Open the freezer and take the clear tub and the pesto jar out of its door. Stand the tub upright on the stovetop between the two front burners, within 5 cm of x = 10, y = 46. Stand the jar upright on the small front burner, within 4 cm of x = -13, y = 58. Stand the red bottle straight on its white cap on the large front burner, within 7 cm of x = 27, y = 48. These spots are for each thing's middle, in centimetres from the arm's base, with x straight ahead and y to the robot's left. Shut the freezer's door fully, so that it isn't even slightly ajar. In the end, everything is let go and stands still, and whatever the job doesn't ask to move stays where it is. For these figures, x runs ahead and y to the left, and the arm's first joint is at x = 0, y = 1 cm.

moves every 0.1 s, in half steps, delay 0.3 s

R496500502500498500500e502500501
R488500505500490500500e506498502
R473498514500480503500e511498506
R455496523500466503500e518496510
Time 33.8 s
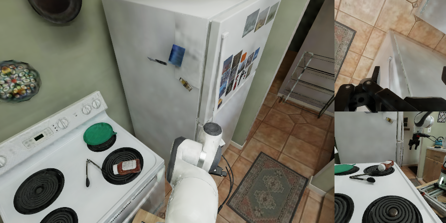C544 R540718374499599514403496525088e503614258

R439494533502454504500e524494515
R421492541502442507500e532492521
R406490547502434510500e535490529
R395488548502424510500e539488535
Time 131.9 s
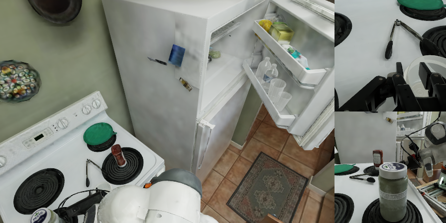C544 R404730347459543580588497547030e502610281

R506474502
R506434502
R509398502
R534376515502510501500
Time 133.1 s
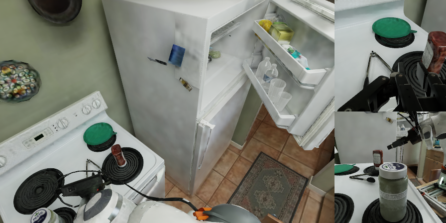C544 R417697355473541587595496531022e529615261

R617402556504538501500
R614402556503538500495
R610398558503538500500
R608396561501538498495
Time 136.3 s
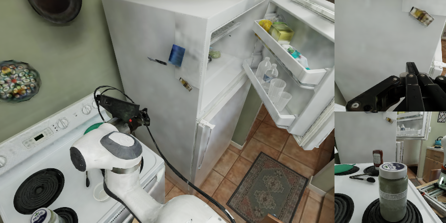C544 R477632389538534586592500460001e537622248

R501504498
R510506503500502503500e500502497
R534506515500508513500e494502492
R570508535501518530500e484502484
R617508553504530548500e471504473
R662502568510540566500e454504462
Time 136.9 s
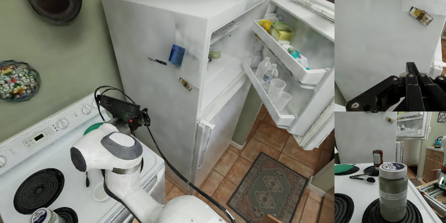C544 R477632389538535586591501459001e537622248

R705490572520550582500e441504456
R746474561531560594500e428504453
R782456540545570602500e418504455
R704456521538552573500e436502470
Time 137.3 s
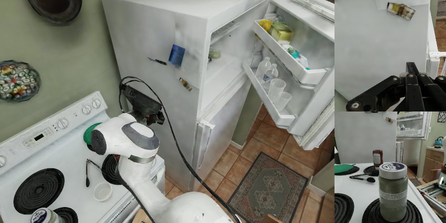C544 R495635395542543580580523445001e535623245

R723442495548558574500e431502474
R751428464561566580500e423502477
R699438468551552561500e435500485
R743422429561562561500e423502486
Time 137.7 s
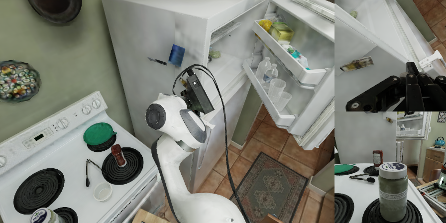C544 R534632400545551573538563432001e526624238

R766408383576570566500e415504489
R704422405560556547500e431500495
R728410357568562543500e424502497
R725404318579566542500e419504500
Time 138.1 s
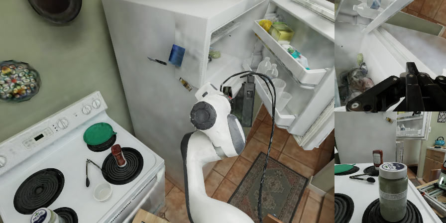C544 R569624392550548572490586449001e517626234

R670422355562552528500e435500506
R674418317565554525500e431500508
R652418301567554522500e433500512
R648416282568556518500e433500515
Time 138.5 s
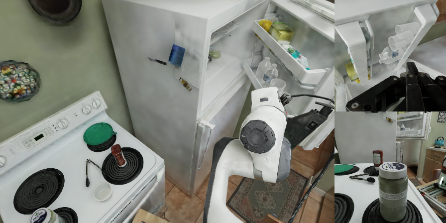C544 R604614370561538569455589490001e507627231

R622426294559550510500e441500518
R580444351541536503500e458498517
R541460420523520498500e476494516
R519470471509508495500
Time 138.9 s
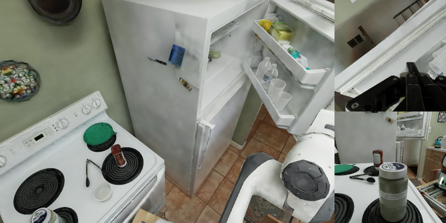C544 R627605339575526561446578533001e498629231

R509476495504504495500
R508478496502502494500
R508478496499502494500
R508478496498502493500
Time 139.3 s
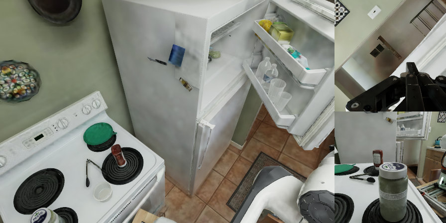C544 R634601325581521555448570549001e493630231

R508480496498502493500
R510484498497502495500
R508490499
R506496499
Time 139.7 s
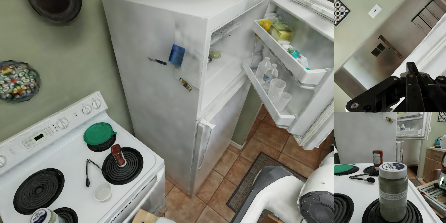C544 R634600325581519556449570550001e493630231

hold
hold
hold
R497500497
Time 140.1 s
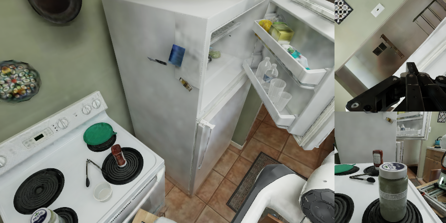C544 R635598325581518555450571550001e494629232

hold
hold
hold
hold
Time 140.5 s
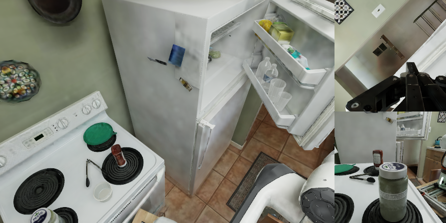C544 R635598325582518554451572549001e494628233

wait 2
R498502499e496500502
R507498495500504503500e495494509
R515492489499508504500e495486522
R527488483496512507500e495474537
R541480482495516512500e495462556
R552476481493518518500e501452574
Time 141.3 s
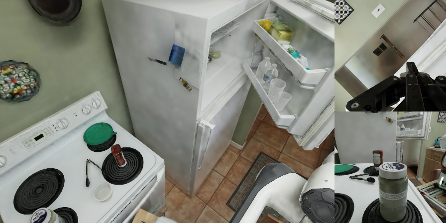C544 R635598325582518554451571550001e493628233

R561472486492520519500e508444590
R568472494492518522500e515440604
R573476506492518525500e526438615
R577482520493514528500e538438626
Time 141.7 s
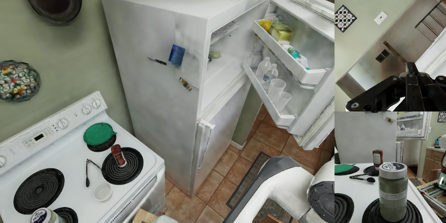C544 R638596322584523550450569553001e492625239

R580488535494512529500e553442630
R584496552497506531500e567448632
R587506567500500534500e583456632
R588516581505494535500e597466627
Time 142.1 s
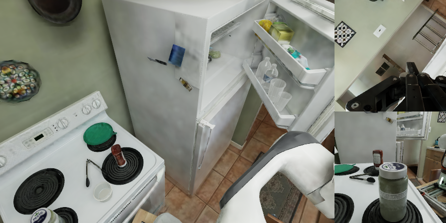C544 R646593323583534544445563555001e493617253

R591522594507488535500e610476621
R592528602510484535500e622486610
R591532607516478534500e632498597
R588530610523472532500e640508585
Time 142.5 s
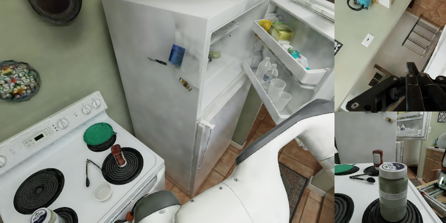C544 R654595331577545545436553556001e500611268

R584526606528468529500e643520569
R580518598531466526500e644528555
R573508587535464521500e641536540
R567496576537464518500e637542526
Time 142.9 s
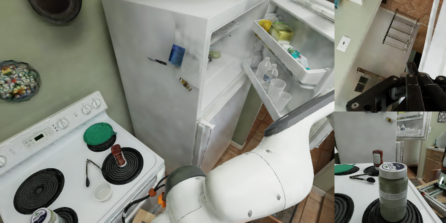C544 R667604350560553560420532551001e518610284

R559482560538464514500e630548512
R552472544539466509500e622550503
R545462527540468505500e610552496
R537456515537472502500e597550490
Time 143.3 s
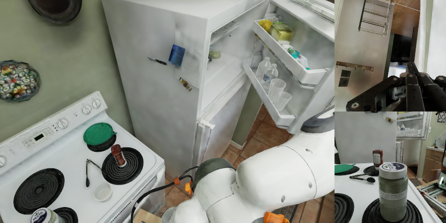C544 R676608363542545579410513541001e536614290

R529456506534474500500e586548488
R521456499530478499500e571542486
R514462499523482498500e556536489
R506472499514486499500e540526492
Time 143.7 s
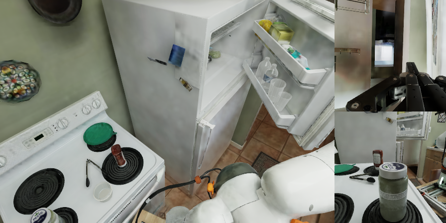C544 R683605367529528592404502529001e550620289

R499480504507490498500e527518496
R494486508503492500500
R491490508500494500500
R489494507497494500500
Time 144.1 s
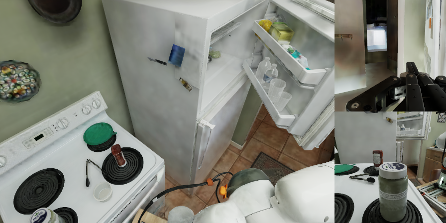C544 R687601365523517596403500523001e557624287

R491496505
R492498504
R496502502
R500506500
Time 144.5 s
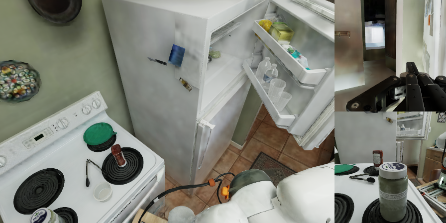C544 R686599366521515597402500521001e558625287

R500506500
R500504500
hold
hold
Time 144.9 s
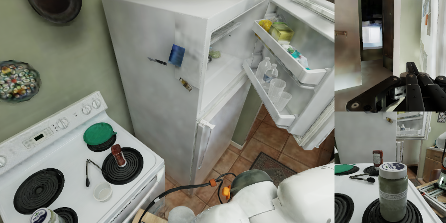C544 R686599366520515597402501520001e559626287

hold
hold
hold
R496502530
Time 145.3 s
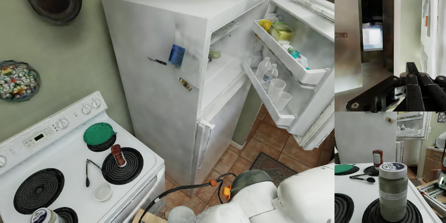C544 R686599366520516597402500520001e559626287

R490504559
R488506583
R494506594
R500504594
R495504569501506498500
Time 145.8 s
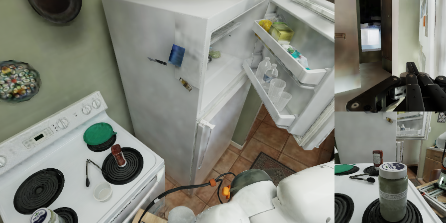C544 R684599370518516597402500518001e559626288

R490500544501506498500
R475500518501506498500
R459502502501508498500
R432504498500502500500
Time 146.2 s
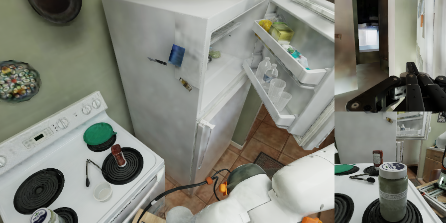C544 R681600383517516597402500517001e559626292

R406504494501496498500
R394504495501492498500
R383508496501488498500
R379512495501484498500
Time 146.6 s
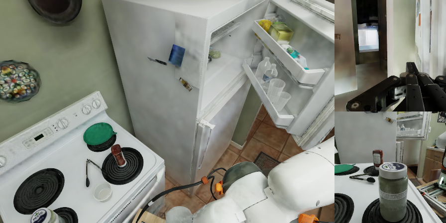C544 R678599385517517597402499517000e555624293

R376514493503484497500
R404514490503488497500
R407516493503488497500
R403516495503488497500
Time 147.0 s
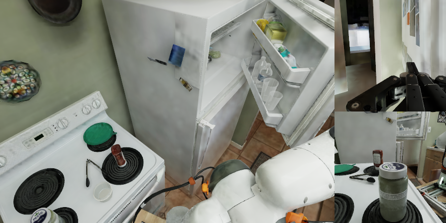C544 R664598387509517598401498510000e546618291

R395516498504484495500
R416514495504490495500
R410516498504488495500
R406520500505488497500
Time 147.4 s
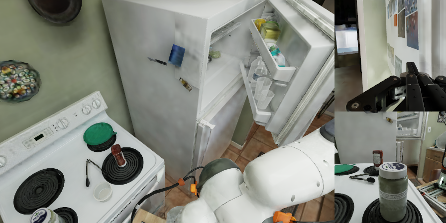C544 R651599388501518598400498501000e538615290

R397522502505484497500
R418520499505488497500
R415524502505488497500
R412526505505488497500
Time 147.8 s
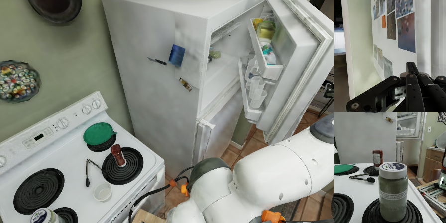C544 R639600389493518598400498493000e531613290

R404530509508486496500
R425524505508490496500
R419526510508490496500
R413526514508488496500
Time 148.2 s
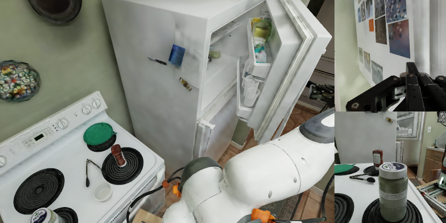C544 R628603391484519597401498484000e526611289

R405528517508486496500
R423524511508490496500
R419524516507490498500
R417526519508488496500
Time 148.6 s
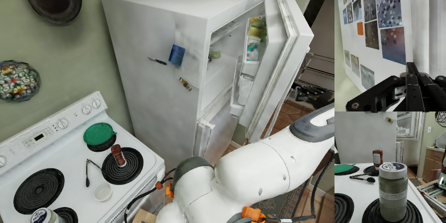C544 R619606394478518596403498478000e521611289

R408526523508486496500
R428522515508490496500
R425522518508490496500
R421524523508488496500
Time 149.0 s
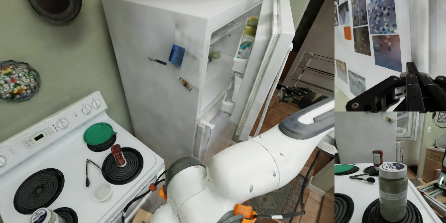C544 R606610398469518593405497468000e517610290

R413526526510486498500
R429520519510490498500
R427522522510490498500
R424522525508490496500
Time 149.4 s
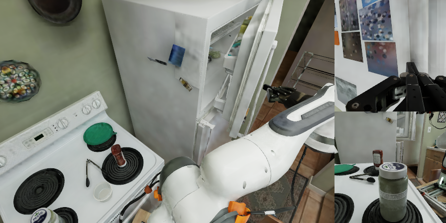C544 R596614402461519590408497461000e514610290

R418524530510488498500
R434518523510490498500
R430516528510492498500
R428512531510496498500
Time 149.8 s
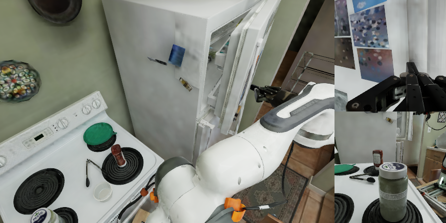C544 R585617407454519587412497454000e512610290

R438508524510498498500
R433506530507502498500
R430504538508504496500
R439502535508512496500
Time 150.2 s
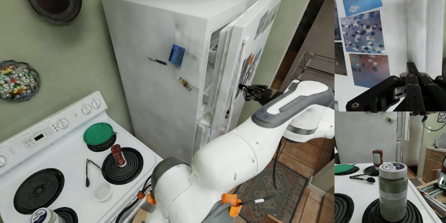C544 R575620412448518583415497447000e510610291

R446502531507518498500
R457502524507516498500
R461502522507514498500
R478496508506510499514
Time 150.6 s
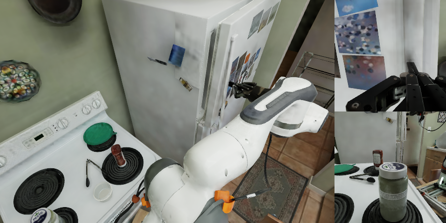C544 R567620417446518582416498446000e506610291

R499490494506508499500
R530464473506510499540
R552438460504510501532
R561416449504510501540
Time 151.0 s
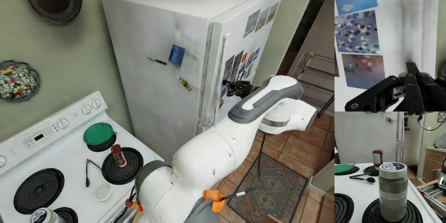C544 R561620420448518584415499447008e502610290

R563404443504506501540
R546430457503504500540
R529460475503502500540
R516484490502500501535
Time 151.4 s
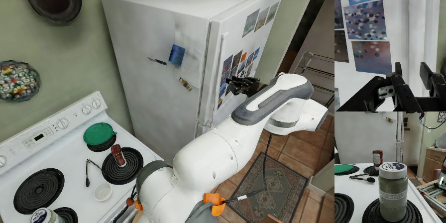C544 R566614417450517585413499450033e502610289

R508496496502500501526
R508498496502500501516
R507498495500500500507
R505496497
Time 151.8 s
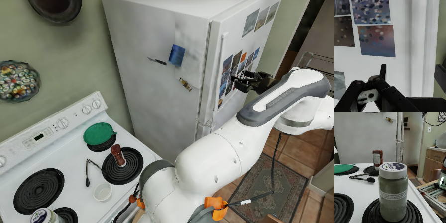C544 R571606412452516586413500451076e503610289

R504496495
R503496497
hold
hold
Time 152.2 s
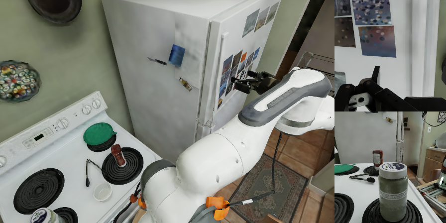C544 R571606412452516586413500451088e504610289

hold
hold
hold
hold
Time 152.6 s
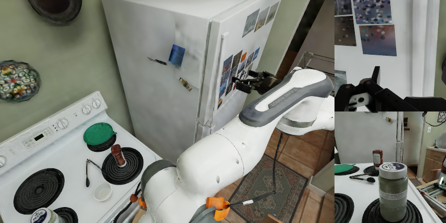C544 R572605411452516586413500451088e504610289

hold
hold
hold
hold
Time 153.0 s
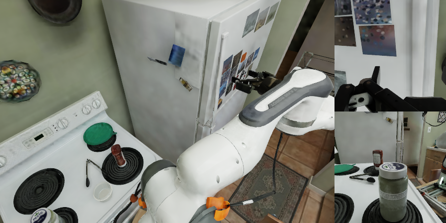C544 R572605412452516586413500451088e504610289

hold
hold
hold
hold
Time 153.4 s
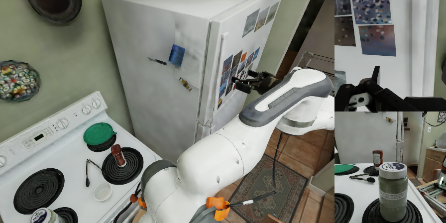C544 R571605412452516586413500451088e504610289

done
